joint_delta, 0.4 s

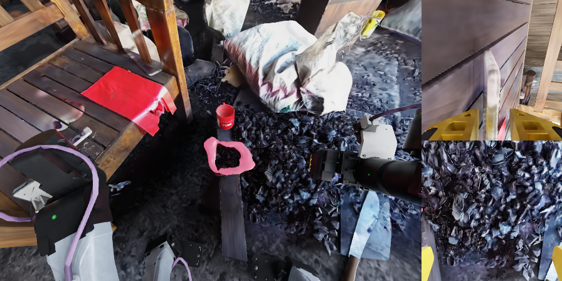R joints -13 76 97 -83 -6 -11, 269 -234 319, 47 -1 -88, -2 -100 0, 93. L joints 37 56 63 -29 -31 -100, 195 438 360, 33 89 -33, 14 30 95, 21. Camera 102 21 700, 45 14 -88, 16 -98 -7

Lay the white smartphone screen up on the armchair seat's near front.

L518564656243573485499
